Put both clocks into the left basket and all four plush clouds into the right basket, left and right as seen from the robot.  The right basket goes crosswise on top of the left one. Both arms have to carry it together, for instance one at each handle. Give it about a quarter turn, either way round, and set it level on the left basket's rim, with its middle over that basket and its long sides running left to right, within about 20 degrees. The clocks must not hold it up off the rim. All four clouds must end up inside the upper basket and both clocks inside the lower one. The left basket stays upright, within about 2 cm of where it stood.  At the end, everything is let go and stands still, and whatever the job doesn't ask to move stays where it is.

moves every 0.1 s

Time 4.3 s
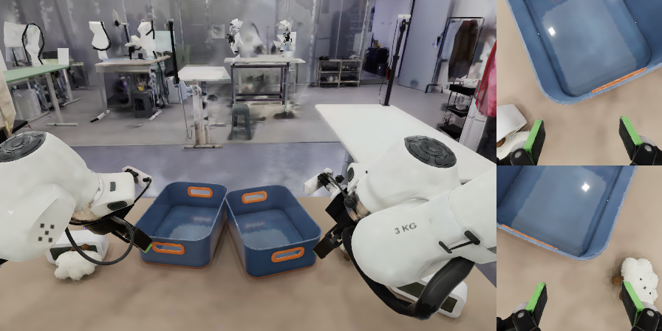C525 R545614388481586548575482563083e595504266 L432615391516587547587510452084e390504265

R501484499498505500500 L500485499498497500500
R501468499496510500500 L499470499496493500500
R508448499493514499500 L494449499494489501500
R515442500492517500500 L488444500493487502500
R530447505491519500500 L476447503493487501500
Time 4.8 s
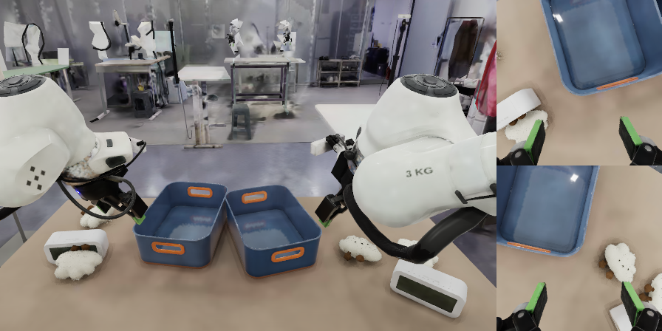C525 R548596388489589544587487548083e596505256 L430598391510590543593507464084e390505256

R538454508492518501500 L468452506493487500500
R550468512492518501500 L455464510492487500500
R555475514492518502500 L452470512492487500500
R558483515492518503500 L447480515493487499500
R557485517493518503500 L446484515493487499500
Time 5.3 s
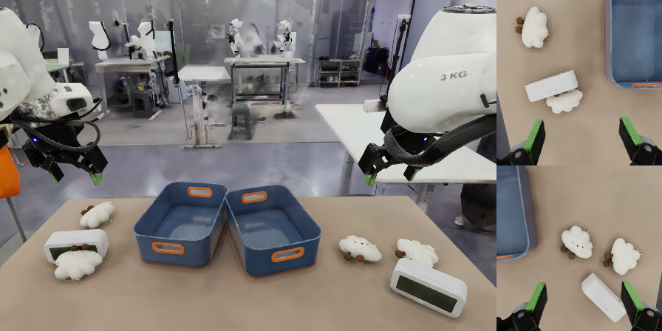C525 R577578395499595531599497513083e595505257 L404579396501595531600502490084e390505257

R548489513494515503500 L454489512494489499500
R537491510495511503500 L464489511495492499500
R517495505497506502500 L484495505498496499500
R504498501 L495498502
R496500499 L504500499
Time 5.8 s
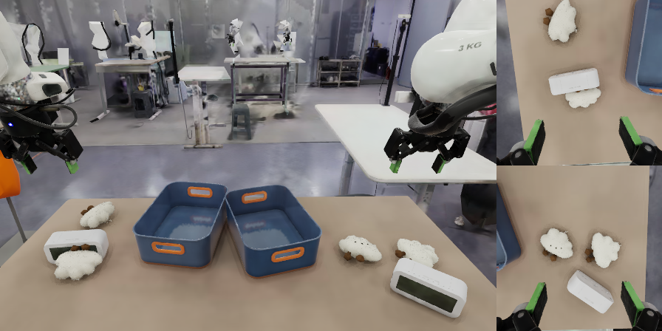C525 R589576399500597525600500500083e596504263 L392576399500597526600500500084e390504262

hold
hold
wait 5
R492510505501491500500 L499504501500508500500
R484521510502483500500 L499509502501516500500
R474536517503475501500 L498516504501523499500
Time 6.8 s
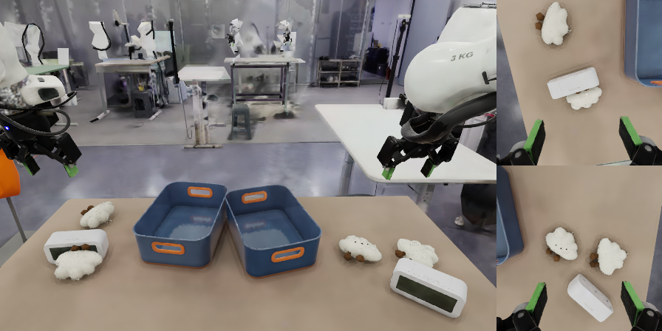C525 R585581401495596527598500518083e596504266 L392578399504596526599500483084e389504263

R470542520504470501500 L498519506502528499500
R467543521504469502500 L498519506502530499500
R468542521503469502500 L498518506502530499500
R471545519502471503500 L499518505501530498500
R475548519502474503500 L498518506501530498500
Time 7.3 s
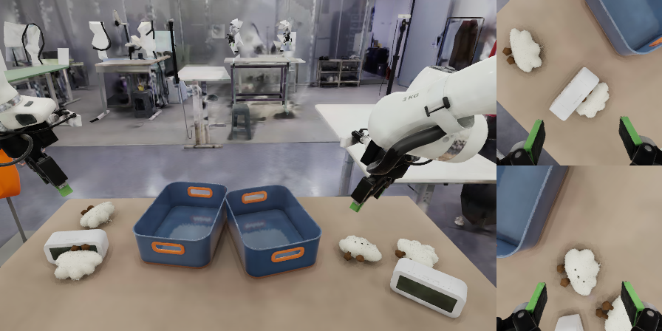C525 R569605410478595524574500568083e595504282 L391588401520595523575501433084e386504269

R485546513502486502500 L497518506501530498500
R491541508501497501500 L499517505500530498500
R496521502 L499517505500530498500
R497505500 L499517505500530498500
R499495501 L498523505500526498500
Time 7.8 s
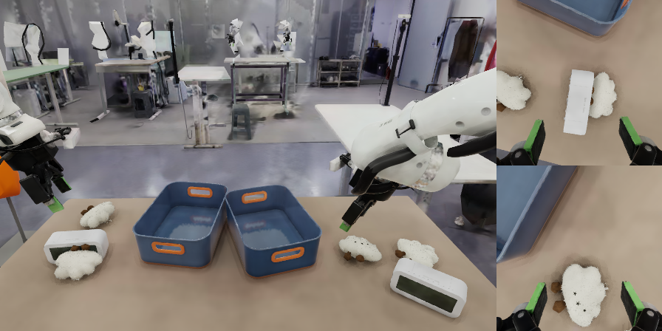C525 R565618413475594523568500573083e592506292 L390598403532594509528500404084e386505281

L497530505500522498500
L498536505500512499500
L500537504
L500520502
L501506501
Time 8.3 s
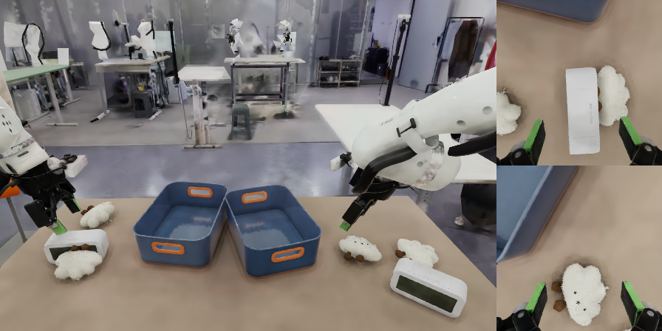C525 R565618413475594523569500573083e592506292 L389613405534594505514500401084e389507292

L500496501
hold
hold
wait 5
R500513500500501500500 L500509498
R500526499500502500500 L501518497
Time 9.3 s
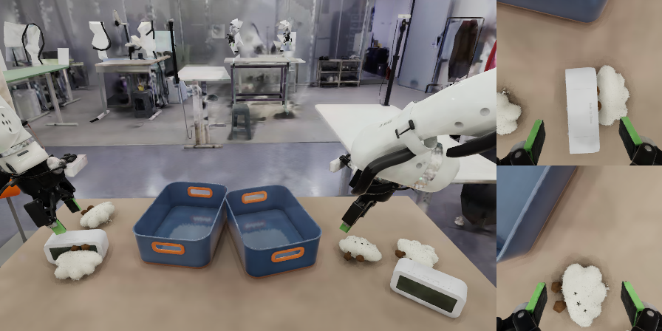C525 R565621413475594523569501572083e592507293 L389615404534594504513499401084e389507292

R499538500 L501527498
R498540500 L502528500
R499529501 L502522501
R500520501 L501515501
R500506501 L501506501
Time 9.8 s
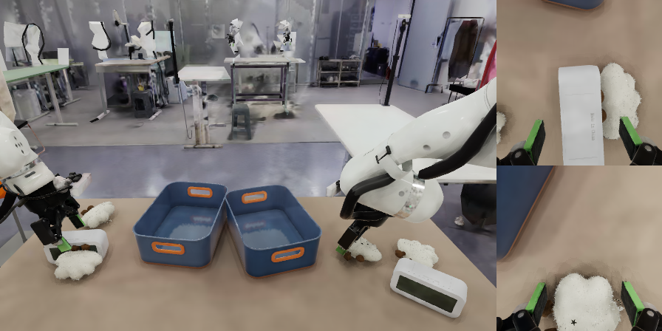C525 R565637412476594523570500572083e589510302 L389626404533594504513499401084e390509297

hold
hold
hold
hold
hold
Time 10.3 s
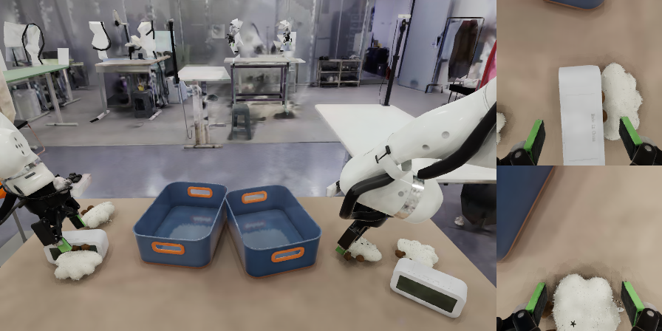C525 R565637413475594523570500572083e589510302 L389626404534594504513500401084e390509297

R500499499500501500460 L500499500500499500460
R500499500500501500460 L500498500500499500460
R499498500500500500460 L500498499500500500460
R500498500500500500460 L500498499500500500460
R500499500500500500460 L500499499500500500460
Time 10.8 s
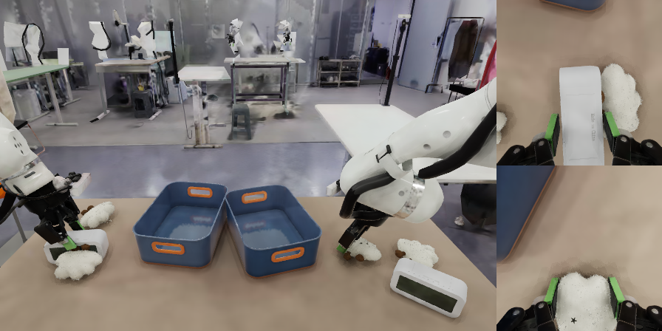C525 R565636413475594524570500571056e589510302 L389625404534594505514500401050e390509297

R500500499500500500460 L500499499500500500460
R500500499500500500460 L500500499500500500460
R500500500500500500460 L500500500500500500460
L500500500500500500460
hold
R500487500
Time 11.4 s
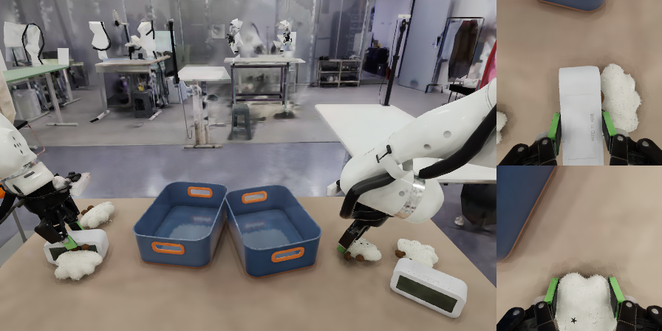C525 R565636413475594524570500571056e589509301 L389625404534594505514500401047e390508296

R500474500
R492454501499497500490
R486445502499495500490
R470449507499490499490
R461458509499486499490
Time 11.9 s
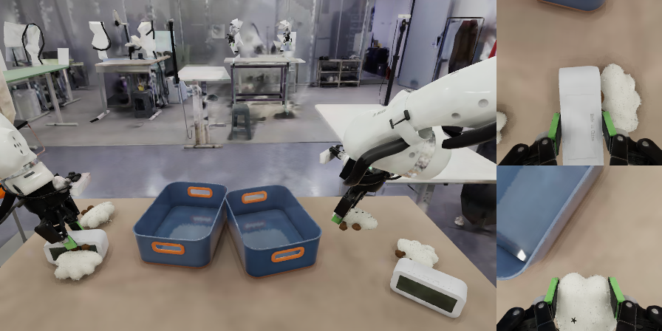C525 R556612414473594521561500579056e591506293 L389625404534594505514500401047e390508296

R449474513499483500490
R447481515500482500490
R444492515499481500490
R441495515499480500490
R441500516499480500490
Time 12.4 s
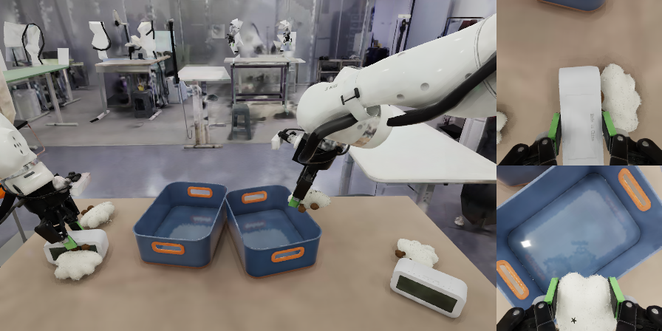C525 R526604420467594510529500596056e583512304 L389625404534594505514500401047e390508296

R442503517500480500490
R444512516499480500490
R445517516499481500490
R452530515500483499490
R458538513500486499490
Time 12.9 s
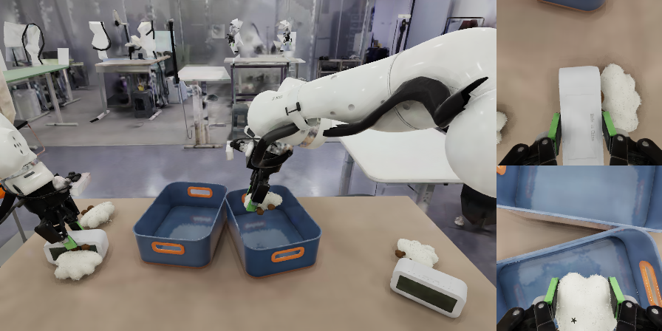C525 R497615427466594498495500600056e573525322 L389625404534594505514500401047e390508296

R475544507500492500490
R489543506500496500490
R499531502
R498521500
R500508500
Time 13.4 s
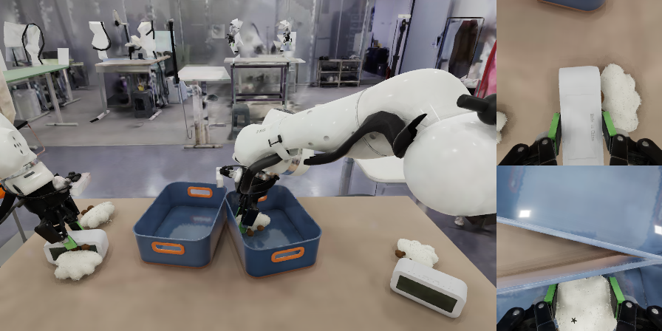C525 R492632428466594496489500599056e568534329 L389625404534594505514500401047e390508296

R501502501
hold
hold
hold
hold
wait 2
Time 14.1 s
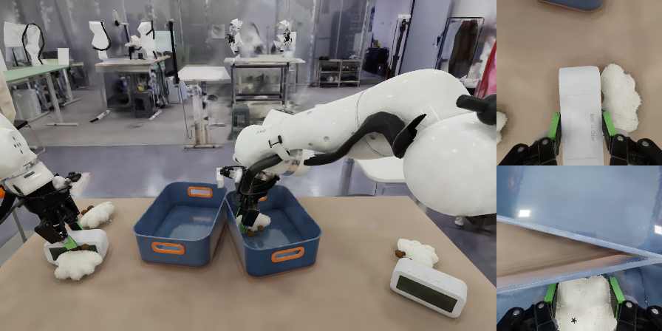C525 R492632428466594496489500599056e569534329 L389625404534594505514500401047e390508296

R500500500500500500519 L500487500
R500499500500500500519 L500473500
R500484500500500500519 L505450502
R500471500500500500512 L509440504
R517455496499506500500 L520441511499503501490
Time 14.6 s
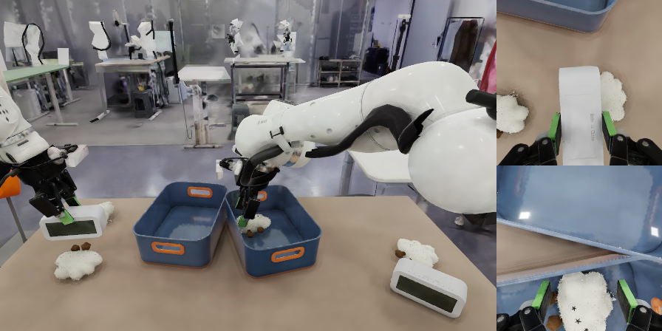C525 R493624429466594497491500600075e570531327 L392604406534594505513501401047e389507290

R533452493499512500500 L527447516499504501490
R554466489500517500500 L539460524499504500490
R561482485500521500500 L544468528499505500490
R565499486501523500500 L551481531499506500490
R564501486501523500500 L553487534499507500490
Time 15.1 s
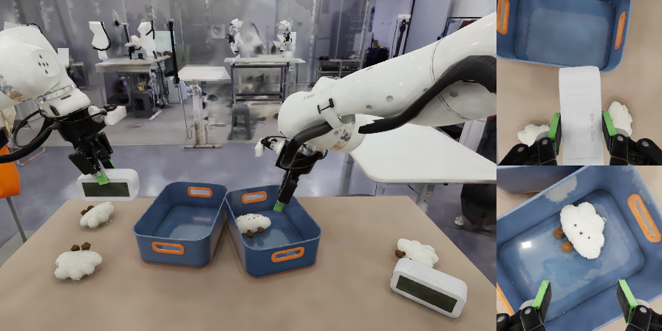C525 R522611424467594508526501597075e581515311 L415587419534594501503500400047e395510299

R563500486501522500500 L554495534499507499490
R564500486500522500500 L553499534499506499490
R564500487500523501500 L553503533500506500490
R564501487501523501500 L554505533500506500490
R564501486501523500500 L551515532499506500490
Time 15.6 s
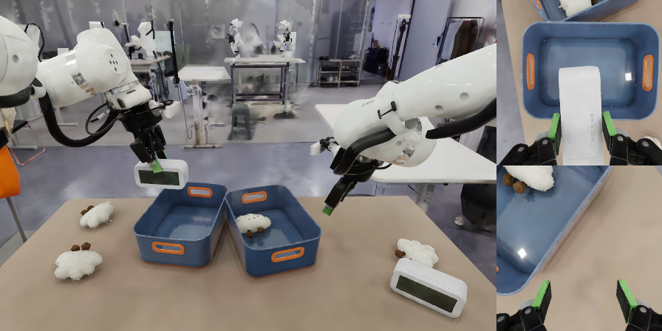C525 R557611419473594521564501577075e590507295 L443589436534594497491500400047e405521318

R564502486501523499500 L548524531499506500490
R565502487500522499500 L531541521500504500490
R565504487500522500500 L517551511
R565507487500523500500 L503553503
R564509487501523499500 L503548501
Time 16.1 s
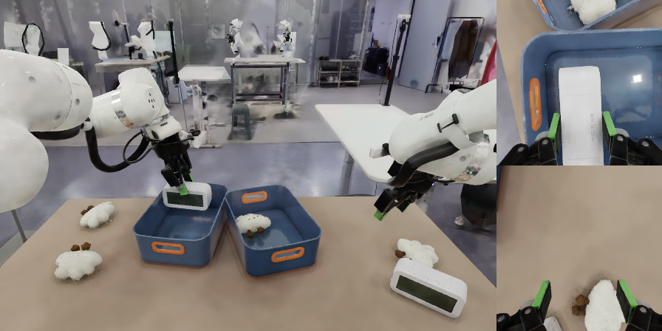C525 R592613413485594530590501543075e596505286 L454613444533594495486499401047e411534330

R549515489501517499500 L502532500
R535519492500512500500 L501521500
R514512498500506500500 L501507500
R504504501
R498498501
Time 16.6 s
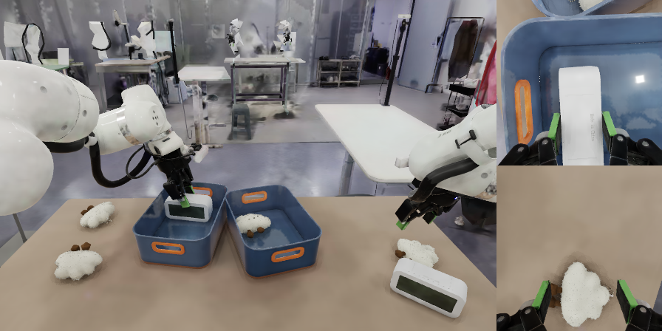C525 R604618411490594532595500530075e598505286 L454621444533594495486500401047e411535331

hold
hold
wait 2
R500512498500501500509 L500499500500500500537
R499525497500502500509 L500498500500500500537
R499538499501501500507 L499484499500500500537
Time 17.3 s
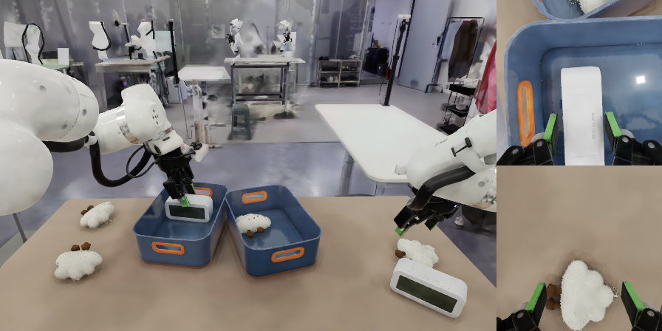C525 R605625409491594532596500528084e597505289 L455620444534594496486500401059e411533329

R499541501 L497471498499500500529
R500530502 L479461483499498500521
R500520502 L462462470499495501511
R498507502 L449475457500493501500
R499503501 L448486455500493501500
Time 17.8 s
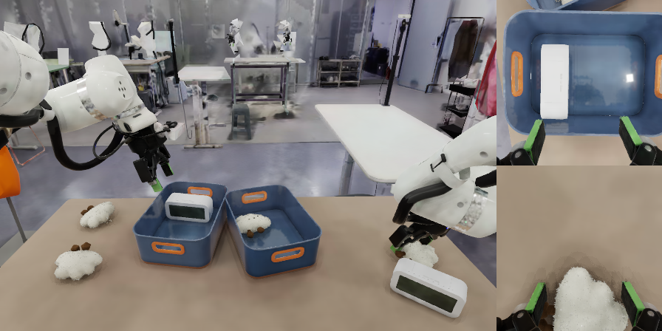C525 R605637409491594532596500528084e596508298 L439602431534594497494499400083e403520315

L448499456500493500500
L447500456501493500500
L446501455501493501500
L447503454500493501500
L448508456500493501500
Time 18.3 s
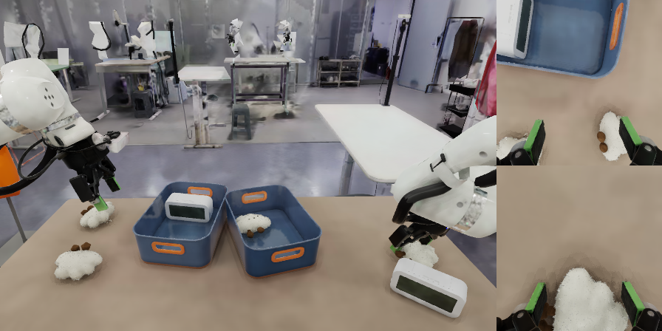C525 R604637409491594533596500528084e596508298 L411602408534594502508499400084e392507292

L447511457500493501500
L450521458501494500500
L452528460501494500500
L468536473500496501500
L484537485
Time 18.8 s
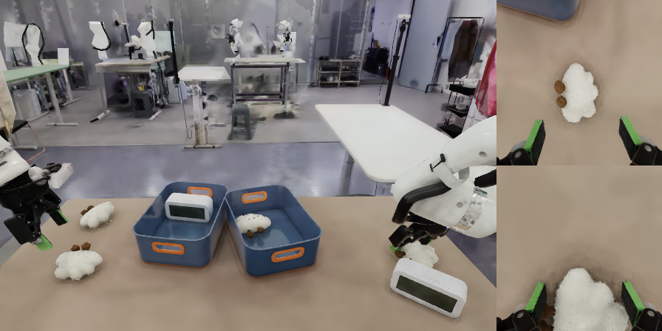C525 R604637409491594533596500528084e596508298 L389614389534594506518500402084e385505276

L497522498
L499508501
L500496500
hold
L500502499
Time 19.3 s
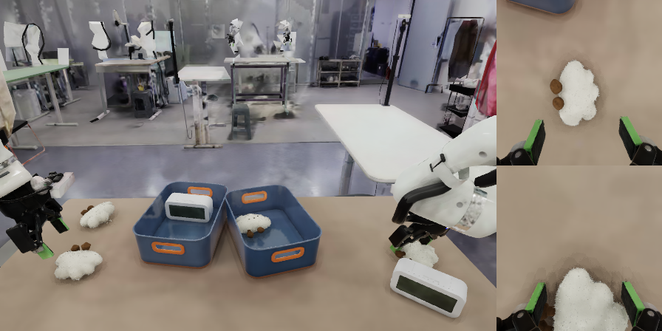C525 R604637409491594533596500528084e596508298 L389618389534594506518500402084e386505278

hold
hold
hold
hold
R500499500500500500460 L497512503500492500500
R500498500500500500460 L495524505500485500500
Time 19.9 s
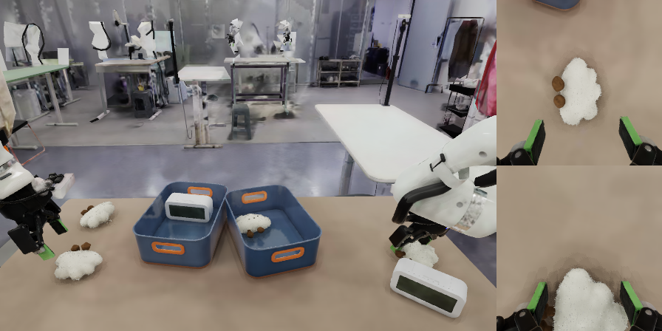C525 R604637409491594533596500528077e596508298 L387621390533594508525499403084e386505280

R500498500500500500460 L497538503501490500500
R500497500500500500460 L500540501
R500498499499500500460 L501531502
R500499499499500500460 L501522502
R500499499500500500460 L501508501
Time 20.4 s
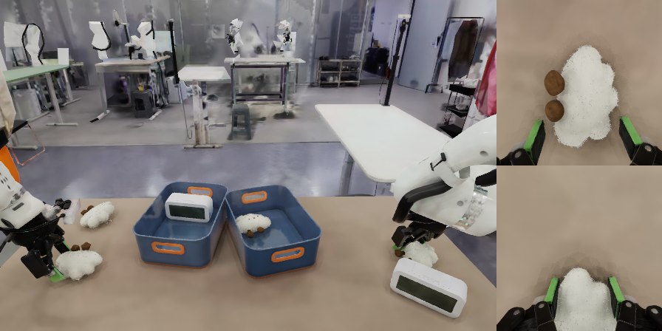C525 R604636410490594533596500528056e596508297 L387636391532594510531500405084e388506289

R501499499500500500460 L501502500
hold
hold
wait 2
R499486500 L501499499500500499460
R499472500 L500498499500500499460
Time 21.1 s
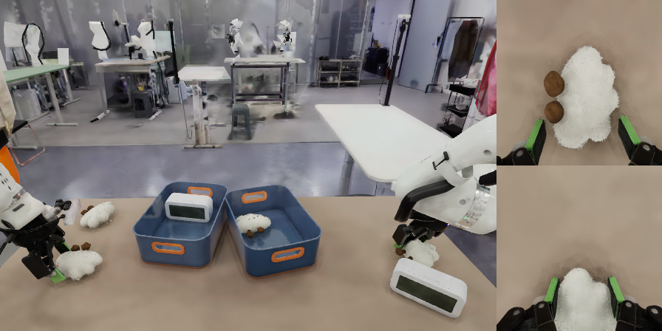C525 R605635410491594533596500529056e596507296 L387637391532594510531500405082e388507289

R488452499499501501490 L500498499500500500460
R479444499499502502490 L499498500500500500460
R462449500499502503490 L500499499500500500460
R452460500498503505490 L500500499500500500460
R442476501498503505490 L500500499500500500460
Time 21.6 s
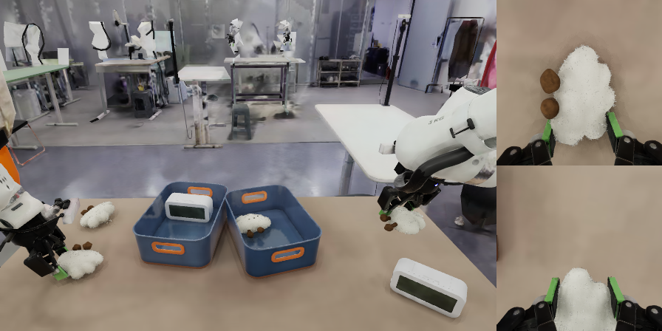C525 R587608409486594532597506525056e597504280 L387636390533594511531500405057e388506289

R439481502498503505490 L500500500500500500460
R437489501499504505490
R436493501499504506490
R435498502499504507490
R435501504499504507490
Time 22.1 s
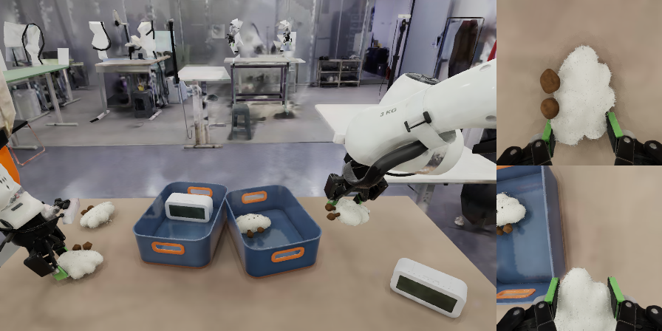C525 R553603409478593530597517519056e592504281 L387636390533594511531500405057e388506289

R435503504499503506490
R435505503499503506490
R435509503499504506490
R436513504499504506490
R442526504500503506490
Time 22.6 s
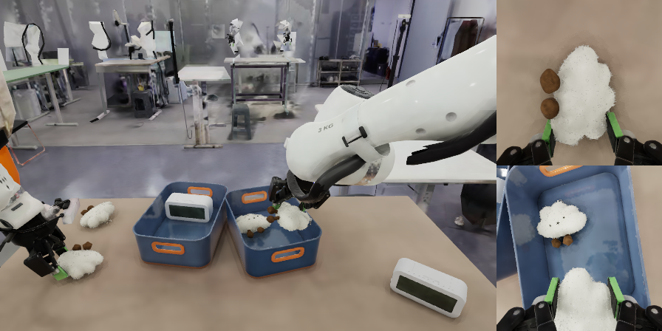C525 R519608409470591530595527513056e585507291 L387636390533594511531500405057e388506289

R449536504500503505490
R473546503500502503490
R489547502
R502534503
R499523502
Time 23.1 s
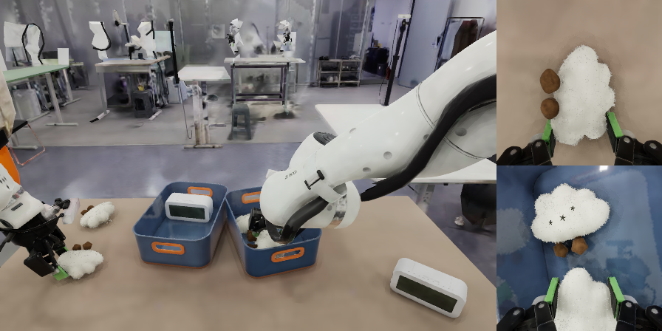C525 R509629409468590530595530511056e578512304 L387636390533594511531500405057e388506289

R497508501
R499502501
hold
hold
hold
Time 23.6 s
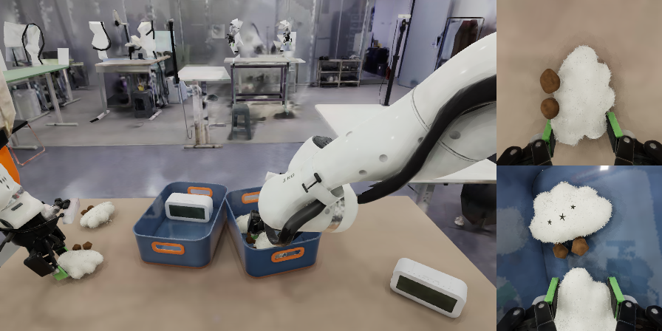C525 R509630409468590530595531511056e577513305 L387636390533594511531500405057e388506289

hold
hold
hold
hold
R500499500500500500519 L500487500
R500498500500500500519 L500473500
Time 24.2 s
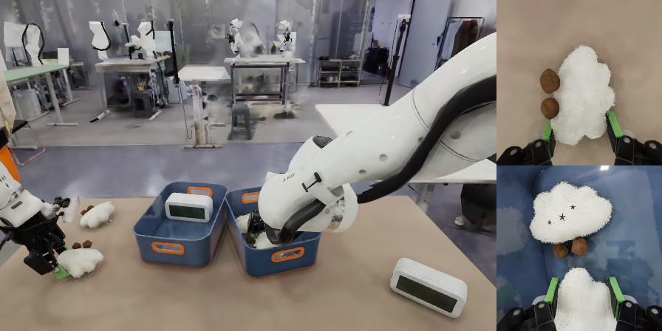C525 R509630409467590530595531511059e578513304 L387633391533594511531501405057e388506287

R500485500500500500519 L508451500499498500490
R500472499500500500512 L515442500499497500490
R515456492500497498500 L535450504499493501490
R529451486500493497500 L547464507499490500490
R547461479500489495500 L559482510500488501490
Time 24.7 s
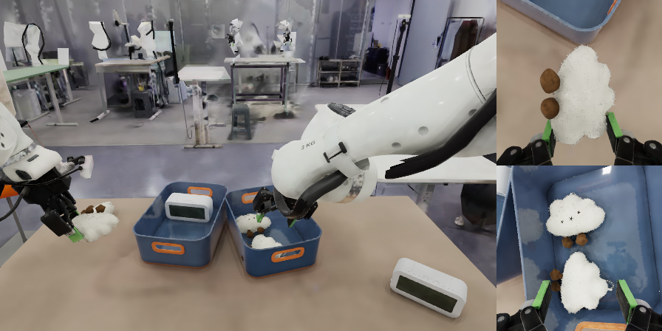C525 R516612406468590529594528518075e584507293 L403609394531594514542500409057e387504274

R553473474500486495500 L560488512500487500490
R557488472501485494500 L561495511500486500490
R558491472502485495500 L561498512500486500490
R559495472502485495500 L561501513500486501490
R559497472502484495500 L561501513500487501490
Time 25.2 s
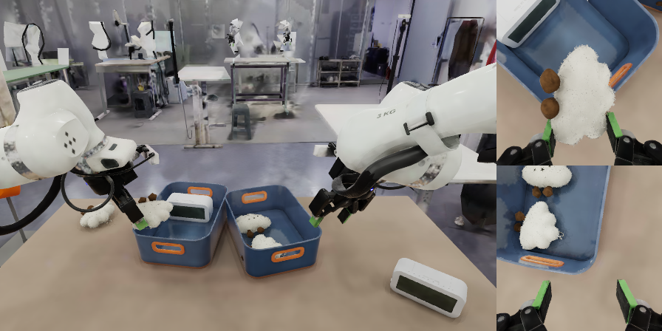C525 R547605393470593523587518545075e594504271 L436607400527594521564499423057e393505278

R559500472503484495500 L561500514500487501490
R559501472503484495500 L561499513500486500490
R560503471503485495500 L561499513500486500490
R559503472503485495500 L561500513501486501490
R559506472504485495500 L560500514500486501490
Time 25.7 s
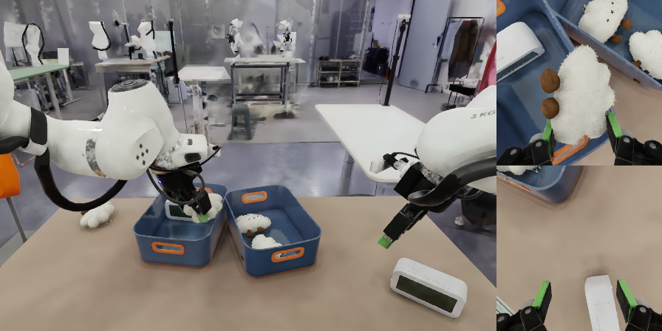C525 R578606380472594520571506570075e602505255 L469607407521594527581499441057e403508291

R558509472504484496500 L561499515500486501490
R545516478504488497500 L560499514500486501490
R532520485502492498500 L561500514500486501490
R513514494501496498500 L561505513500487501490
R504505499 L560508515500487501490
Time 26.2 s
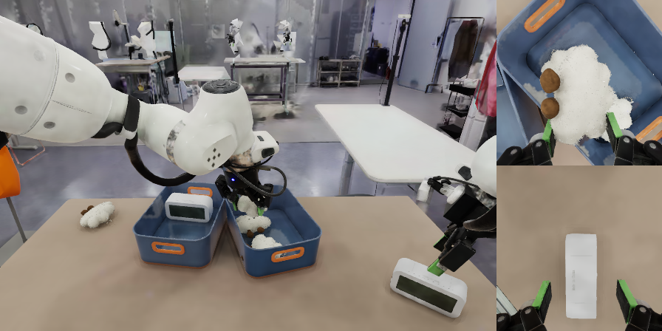C525 R595613372472594520559500581075e605508248 L502609413513594531593499463056e418517305

L555520514501487501490
L551529513501488501490
L530540508500493501490
L512543506
L498532503
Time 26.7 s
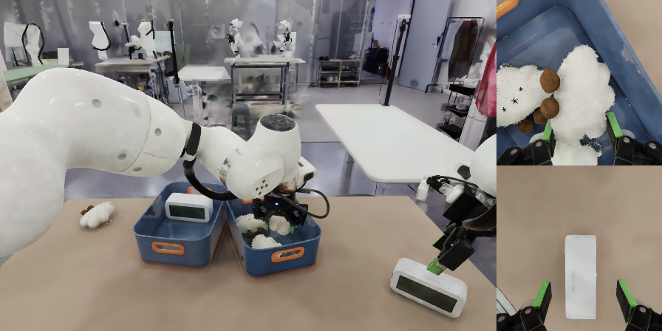C525 R595613372473594520559500581075e605508248 L519628417508594532597500476056e433532316

L499520502
L501506499
hold
hold
hold
hold
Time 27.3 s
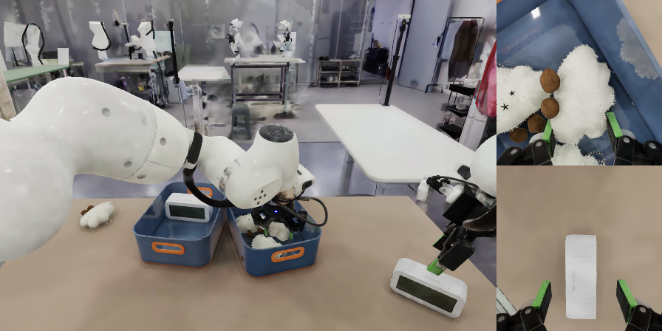C525 R595613372473594520559500581075e606508248 L519631417508594532597500476056e433533317

hold
hold
hold
R500511499500501500509 L499499500501500500519
R499522498500501500509 L499498500501500500519
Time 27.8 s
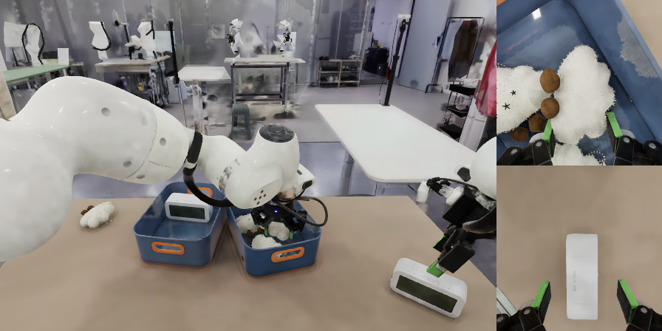C525 R595615371473594520560500580080e606507249 L519631417508594533597500476059e433532316

R499533500501501500508 L500485500500500500519
R499535502 L500472500500500500513
R500528502 L482458504
R500519502 L465456508499501500500
R500507502 L446468515499503500500
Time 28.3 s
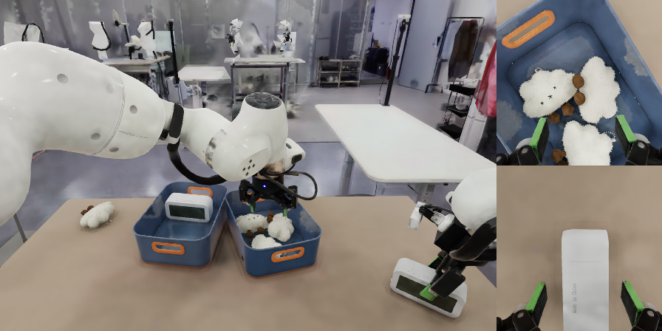C525 R595629371473594520560500580084e606505257 L509613421508594534597501475076e426525312

R501502502 L441480516499504500500
L441492515499503499500
L441492516499503499500
L440494515499504499500
L440495516500504499500
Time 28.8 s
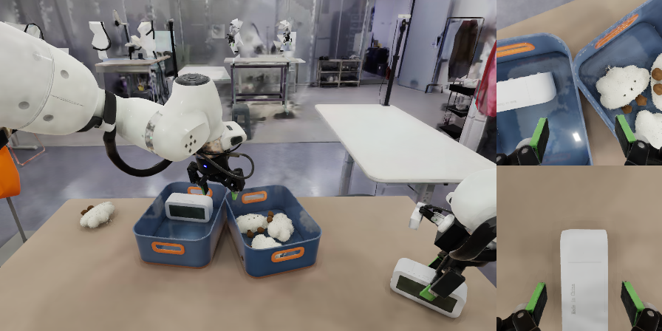C525 R595629371473594521560500580083e606505258 L476608430509594532595501470076e412517309

L439498517500504499500
L439499517500504499500
L440499517499504499500
L440500517500503499500
L440501517500503499500
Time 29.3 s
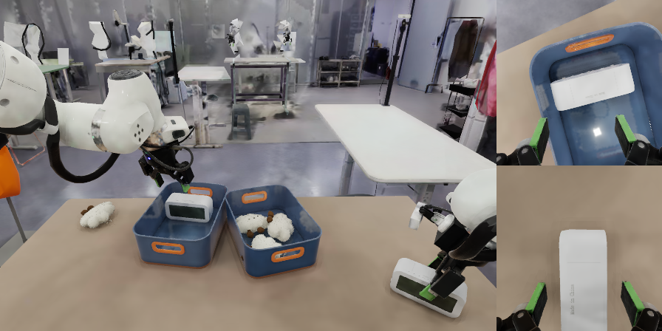C525 R595629371473594521560500580083e606505258 L442607439511594532594501465076e402515308

L440502517500504499500
L440502518500504499500
L440503519499503499500
L441505520499504500500
L442506520500504500500
